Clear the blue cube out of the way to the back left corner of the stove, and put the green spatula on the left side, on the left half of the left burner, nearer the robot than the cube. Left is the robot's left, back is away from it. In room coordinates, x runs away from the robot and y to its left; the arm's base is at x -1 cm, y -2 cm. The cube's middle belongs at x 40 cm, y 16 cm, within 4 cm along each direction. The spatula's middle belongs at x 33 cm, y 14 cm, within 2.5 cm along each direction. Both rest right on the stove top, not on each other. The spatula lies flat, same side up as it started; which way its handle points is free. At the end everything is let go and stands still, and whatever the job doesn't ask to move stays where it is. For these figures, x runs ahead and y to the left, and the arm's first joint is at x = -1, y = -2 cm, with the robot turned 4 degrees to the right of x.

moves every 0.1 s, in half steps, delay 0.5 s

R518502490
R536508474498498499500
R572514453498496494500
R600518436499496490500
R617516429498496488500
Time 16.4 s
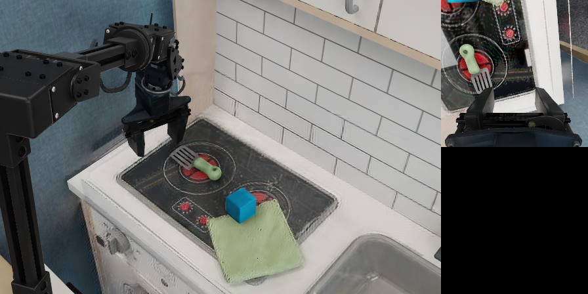C543 R476643399491600501418493443056

R615518426499498490500
R592514439498500492500
R569512450
R535508471
R514508483
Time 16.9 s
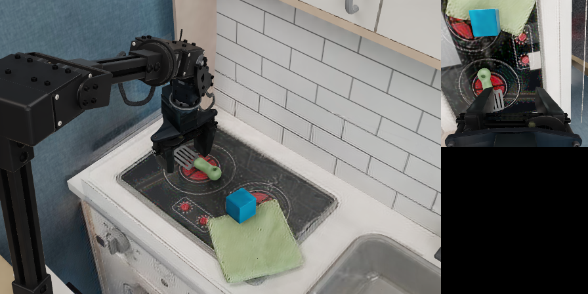C543 R489646392495600502421497438056

R503506491
R504506493
R504504493
R502506491
R502504493
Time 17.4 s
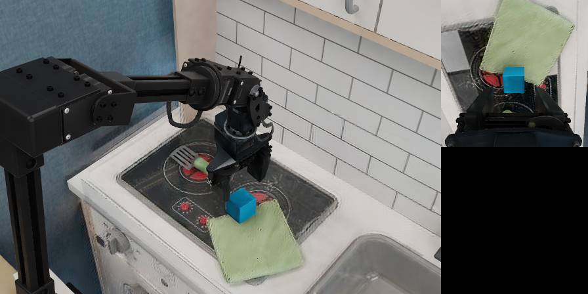C543 R505647383500600504421502438056

hold
hold
hold
hold
hold
R499524498500498500500
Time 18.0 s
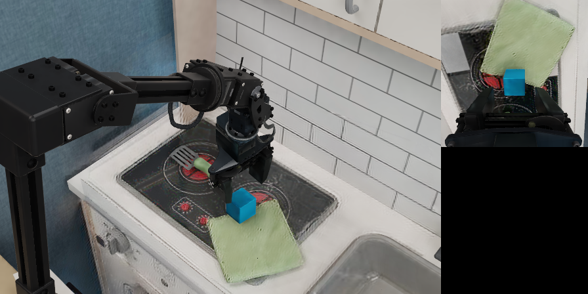C543 R505648382500600503422502438056

R499544498
R499554496
R498550499
R498534499501498502494
R498516499500498500494
R498506501500500500490
R498506501500502500493
R498504501500502500460
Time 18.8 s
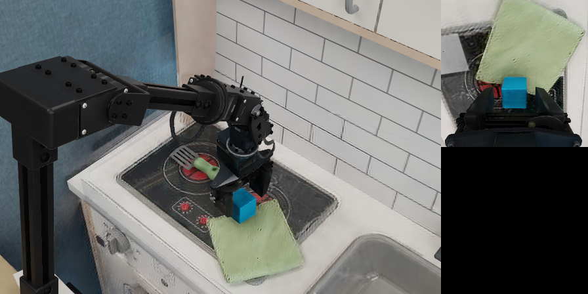C543 R506655382501600503422502437056

R499502502500500500460
R498502501500500500468
R498502501500502500470
R498502501500502500470
R498502501500500500470
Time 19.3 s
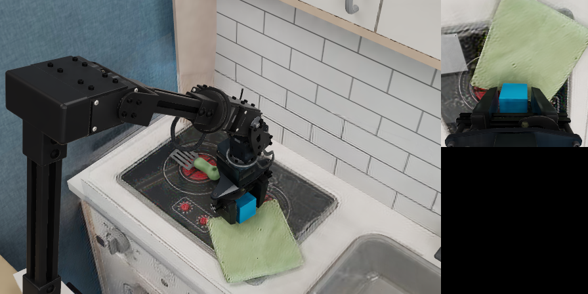C543 R506659382500600502423502436039

R498484501
R501466502
R499448504
R501436510
R502454512
R502476508
R501490502
R501492502
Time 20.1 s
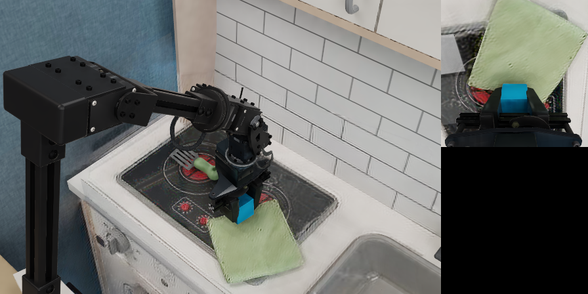C543 R505657381499600500423499436031

R501492502
R501492502
R501494502
R501494502
hold
hold
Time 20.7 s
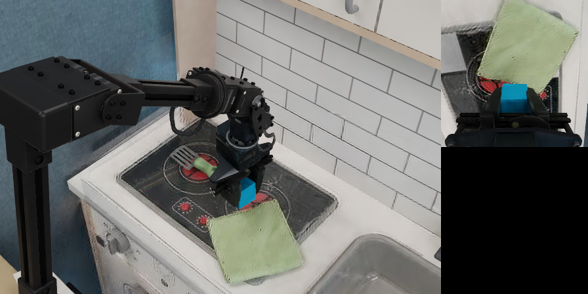C543 R505651382500600501423501436031

hold
hold
R493500525
R487500548
R473504590
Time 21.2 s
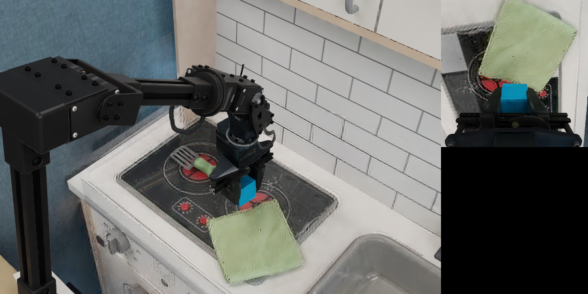C543 R505650382500600502423501436031

R459510621
R453520635499492502490
R449528635499492502490
R456544609497494503490
R461556587497494503490
R476560545
R486556517
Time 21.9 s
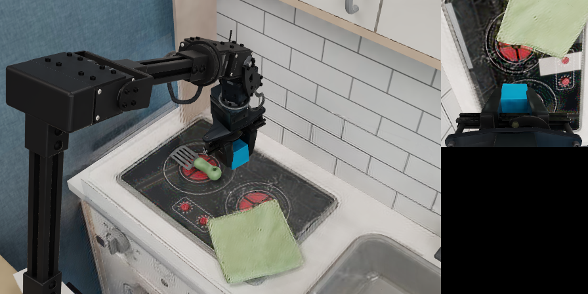C543 R503648400501600504421503439031

R493536504
R496522501
R496510501500500500520
R496510501500500500520
R496508501500500500518
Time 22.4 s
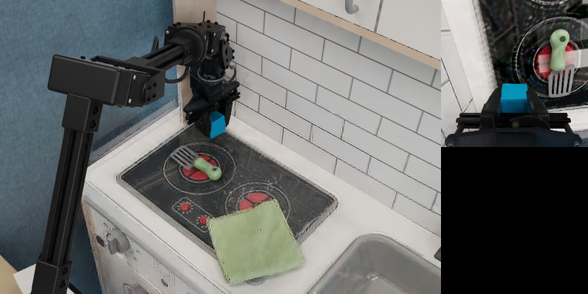C543 R495656421500600502423501436031

R496508501
R497506503
R497506503
R498506501
R498506499
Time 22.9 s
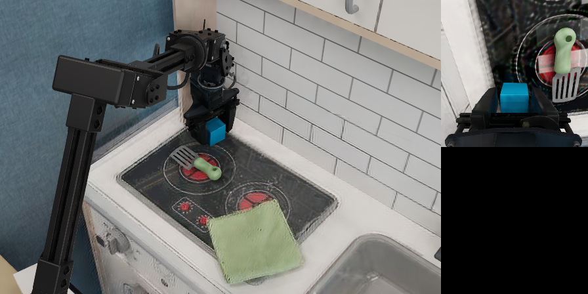C543 R495659421500600502423501437048

hold
hold
hold
R500478500
R500454500
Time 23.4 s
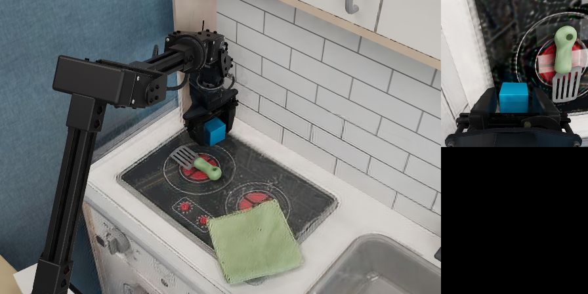C543 R495659421500600502423501436049

R498442494
R501430496
R501450475504498499496
R503470455
R502494424502496499500
R503508405
